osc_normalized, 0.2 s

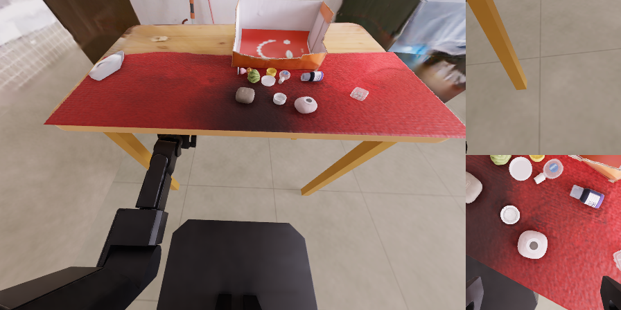R 539 -183 238, 37 21 -90, 48 -88 0, 76. L 618 257 -210, 87 6 -50, -2 -99 -15, 99. Base. Camera 219 23 286, 50 2 -86, 4 -100 0

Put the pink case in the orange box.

[0.000, 0.000, 0.000, 0.000, 0.000, 0.000, -0.52, 0.000, 0.000, 0.000, 0.000, 0.000, 0.000, -0.98, 0.061, 0.009, 0.000]
